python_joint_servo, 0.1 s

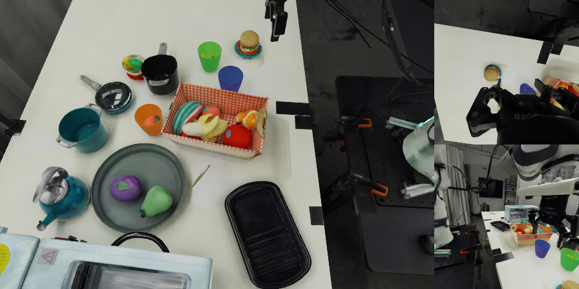R joints -12 11 -23 -129 3 139 -47, 433 -316 182, -3 -3 -100, -16 99 -3, 88. Camera 551 354 739, 3 -46 -89, -100 -6 0
arm.servo_j([-0.212, 0.184, -0.405, -2.258, 0.060, 2.434, -0.816])
arm.gripper.move(0.088)

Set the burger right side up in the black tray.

arm.servo_j([-0.269, 0.330, -0.391, -2.127, 0.169, 2.439, -0.931])
